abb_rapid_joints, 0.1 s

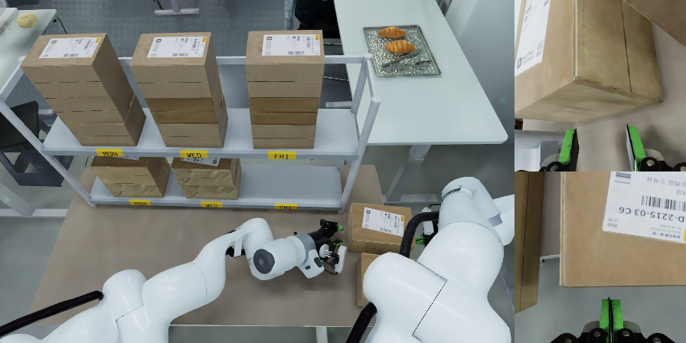R joints 8 12 -51 -123 36 112 -148, 431 -672 59, 12 45 -89, 99 -10 8, 0. L joints -62 63 8 -64 19 186 33, 461 -417 47, 45 -73 -52, -70 7 -71, 42. Camera -7 -210 1118, 56 6 -82, 2 -100 -6
T_ROB_R: MoveAbsJ [7.8,11.8,-51.5,-123.1,35.8,112.4,-147.9], vmax, fine, tool0;
T_ROB_R: g_MoveTo 0.0;
T_ROB_L: MoveAbsJ [-62.1,62.8,8.0,-64.3,19.1,186.4,32.7], vmax, fine, tool0;
T_ROB_L: g_MoveTo 42.2;

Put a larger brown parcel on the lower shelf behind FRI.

T_ROB_R: MoveAbsJ [9.8,9.7,-51.1,-125.8,35.4,115.1,-146.3], vmax, fine, tool0;
T_ROB_L: MoveAbsJ [-61.4,66.9,6.3,-56.9,19.1,183.1,33.7], vmax, fine, tool0;
T_ROB_L: g_MoveTo 42.6;
